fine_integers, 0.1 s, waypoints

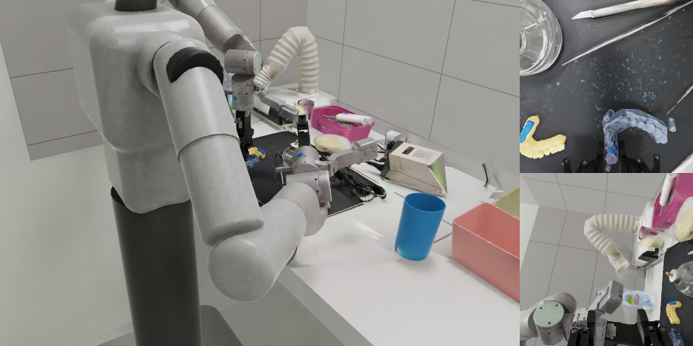R 352 -55 193, 56 83 4, 17 -6 -98, 45. L 304 149 54, -1 -2 -100, -78 -62 2, 15. Camera -266 -888 638, 45 75 -48, 86 -51 0
35246,-5499,19337,-15240,3253,-6073,4489,30404,14861,5440,28082,-13520,84,1457

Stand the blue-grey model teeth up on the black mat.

35153,-5448,19372,-15197,3329,-6083,4610,30070,15210,4882,28113,-13560,28,0
